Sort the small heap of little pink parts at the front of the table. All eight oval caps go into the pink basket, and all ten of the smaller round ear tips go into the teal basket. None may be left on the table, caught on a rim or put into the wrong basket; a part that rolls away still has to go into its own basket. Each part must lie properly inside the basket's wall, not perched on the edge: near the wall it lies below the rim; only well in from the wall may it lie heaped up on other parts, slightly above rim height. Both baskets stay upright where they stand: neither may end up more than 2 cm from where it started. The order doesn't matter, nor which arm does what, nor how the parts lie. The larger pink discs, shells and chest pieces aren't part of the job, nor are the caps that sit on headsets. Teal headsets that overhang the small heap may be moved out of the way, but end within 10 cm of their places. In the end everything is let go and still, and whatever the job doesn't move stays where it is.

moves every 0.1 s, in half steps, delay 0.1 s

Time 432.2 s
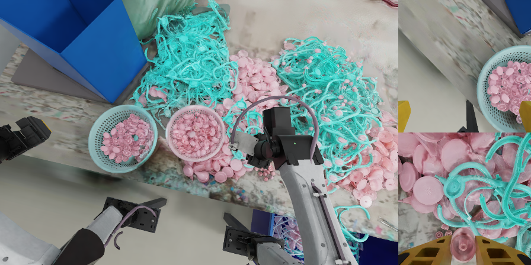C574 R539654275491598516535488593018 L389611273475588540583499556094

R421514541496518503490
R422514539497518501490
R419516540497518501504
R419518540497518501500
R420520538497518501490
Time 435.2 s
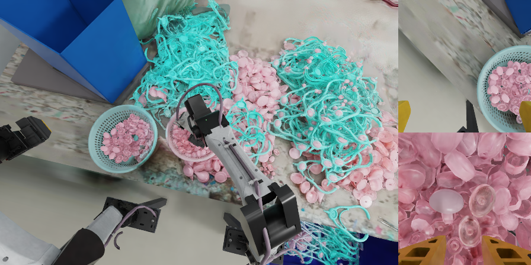C574 R499672294491598517553490584029 L389611273475588540583499556094

hold
hold
R508470493500500500493
R519440485500500500493
R533418477507514504500
R540392485520528509500
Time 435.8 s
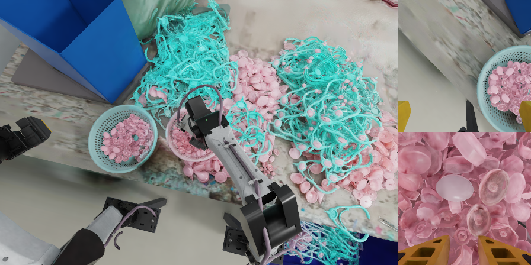C574 R501671290494599512553493585023 L389611273475588540583499556094

R553392474526540512500
R569416465521546511500
R557450474512538507500
R559464475511538508500
R564470466513540509500
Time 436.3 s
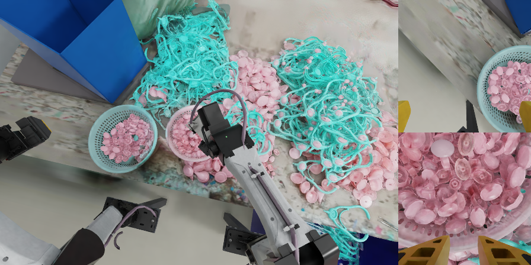C574 R509658284493597524569488571023 L389611273475588540583499556094

R557470470512534507500
R556466471516536509500
R564476466518540510500
R557482470512534507500
R560478469514536508500
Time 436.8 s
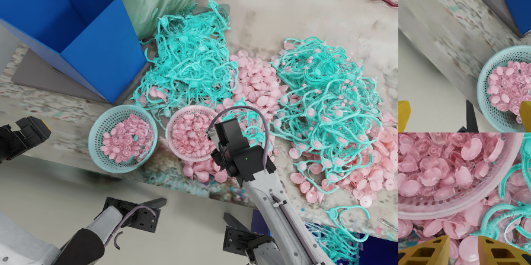C574 R520657276495595531583487554023 L389611273475588540583499556094

R562482465516540509500
R556484469512534507500
R557480470515536506500
R565484465514540508500
R556486469512532507500
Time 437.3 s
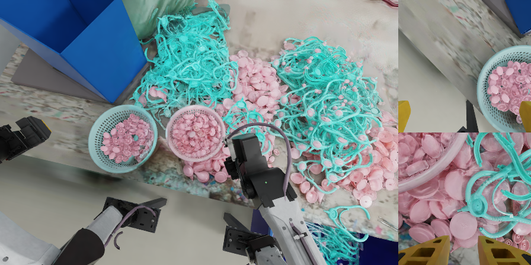C574 R532657268499593537594488531023 L389611273475588540583499556094

R557484470515536506500
R561488463515538506500
R554490468513532505500
R557490467515534506500
R564496462512538507500
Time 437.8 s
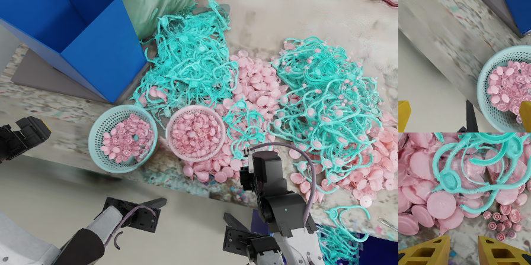C574 R542656261505590544599490510023 L389611273475588540583499556094

R553496470511532506500
R550504470512532507500
R557520463512536507500
R546516470511530506500
R539526478512530507500
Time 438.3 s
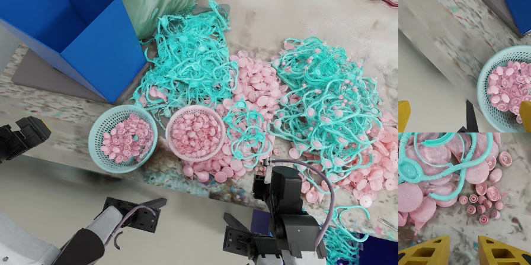C574 R552659254512588546599493488023 L389611273475588540583499556094

R538542484513534509500
R528538481509528509500
R518540487509528509500
R513538500514528508500
R515546497511532508500
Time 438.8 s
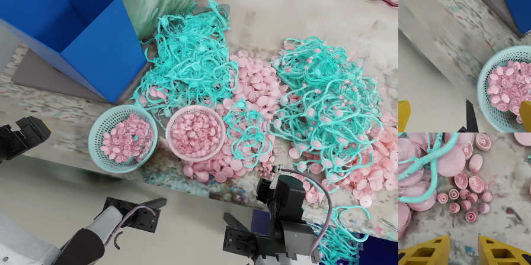C574 R558669252518585550595499468023 L389611273475588540583499556094

R515528494506524506500
R513522498504518502500
R511520501504512500500
R511522501503508499500
R508522498
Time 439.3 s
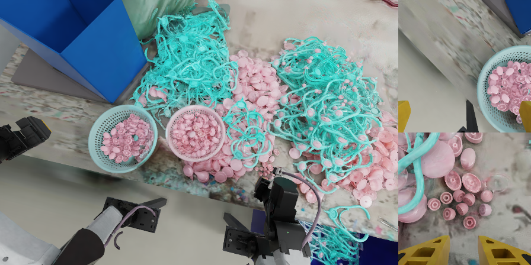C574 R559676252521583551591503459023 L389611273475588540583499556094

R509516500
R507514499
R509512500
R509512500
R509508500
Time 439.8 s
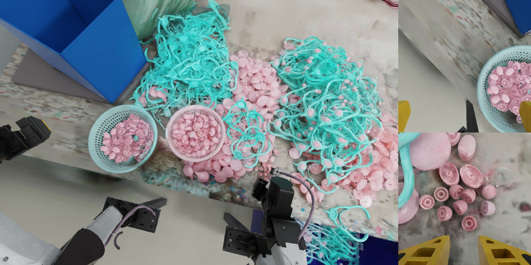C574 R559680252521584550591502459023 L389611273475588540583499556094

R508504498
R509498500
R509496500
R509496500
R509494500
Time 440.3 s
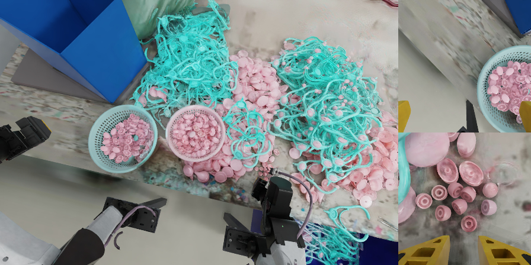C574 R560681252521584550591502458023 L389611273475588540583499556094

R506494501
R505494503
R504496502
R502496501
hold
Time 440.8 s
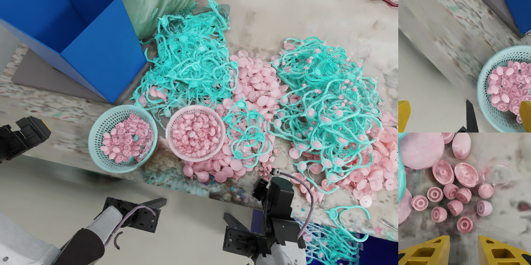C574 R560681252522584550590502457023 L389611273475588540583499556094

hold
hold
hold
R504512500495502497500
R507520499490504497500
R505520498490504497500
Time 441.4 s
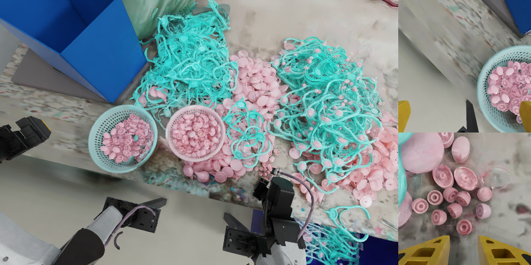C574 R561681252523583550590502457023 L389611273475588540583499556094

R504520500491502500500
R503514506
R501516507
R500514509
R499514511
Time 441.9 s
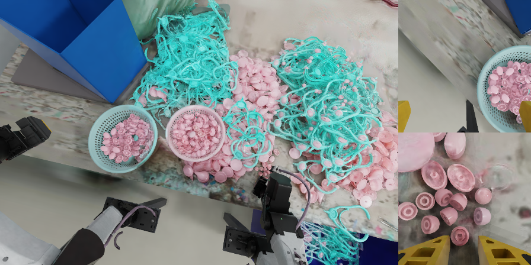C574 R562685253524585547590499456023 L389611273475588540583499556094

R500512512499500502500
R501508507
R499506502
R496506498
R496506498
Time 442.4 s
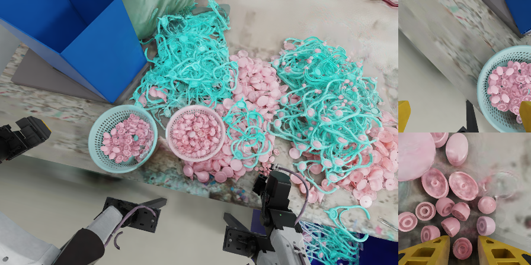C574 R562685255524585547590499455023 L389611273475588540583499556094

R496506498
R496506498
R496506498
R496506498
R496504498
R496504498
R496502498
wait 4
R498502499500500500486
R498502499500500500486
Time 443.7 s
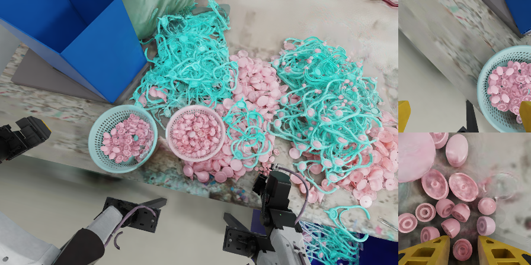C574 R562685255525585547589499455015 L389611273475588540583499556094

R499502497497500501494
hold
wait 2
R496482503507498499505
R493462505514496499500
R488448484517496498500
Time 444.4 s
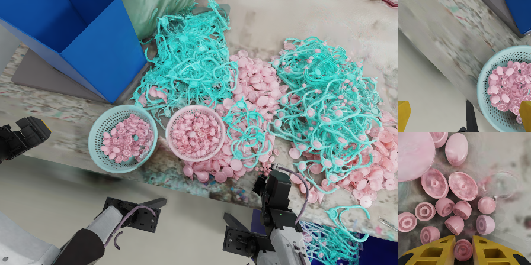C574 R562685253524586546590499456013 L389611273475588540583499556094

R484438471518494496500
R489404483516496495500
R496374503514498496500
R503384531520500497500
R506416540523500495500
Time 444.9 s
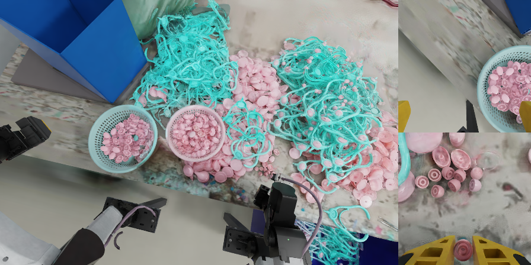C574 R559670248522585548591500458013 L389611273475588540583499556094

R504460522515500497500
R503470515513500498500
R502470517513500498500
R502470517513500498500
R503472515511500497500
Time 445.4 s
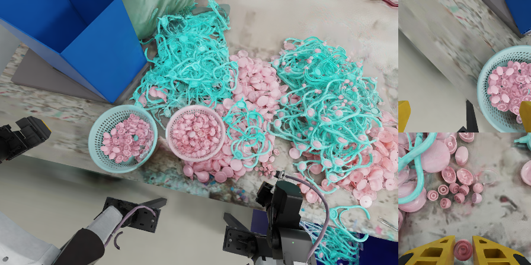C574 R559668248522584550591500458013 L389611273475588540583499556094

R502478513508500498500
R502488508
R503496504
hold
hold
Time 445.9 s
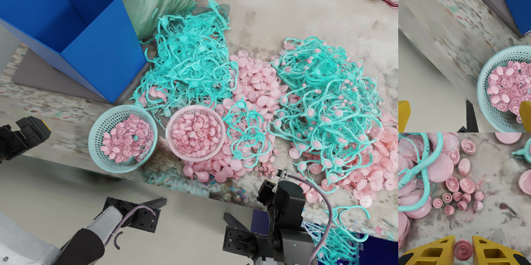C574 R560665250523582553591502458013 L389611273475588540583499556094

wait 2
R467472510498492499500
R433444518497484501500
R419440527498484504500
R427460526498492504500
R433480518494494503500
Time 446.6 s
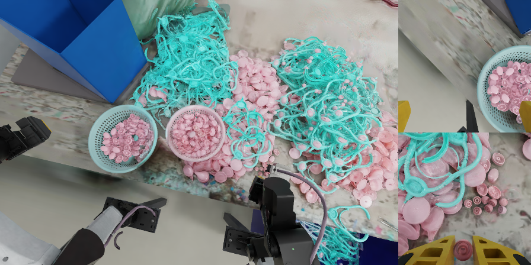C574 R546656255514581556596503472013 L389611273475588540583499556094

R431490517495496502500
R429494521496496503500
R429500521496494503500
R429502523496494503500
R425500525498492504500
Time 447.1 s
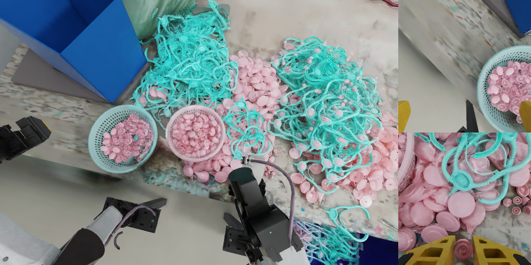C574 R529655259507584553598503483013 L389611273475588540583499556094

R425502525496492503500
R425502525496492503500
R422502526496490503500
R423502524496490503500
R421504523496488500500
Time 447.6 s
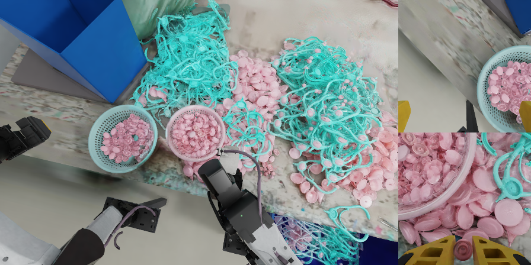C574 R512655264500585552600505493013 L389611273475588540583499556094

R421506523495488502500
R419506524495486502500
R420506522495486502500
R415508522494484503500
R414510519494484503500
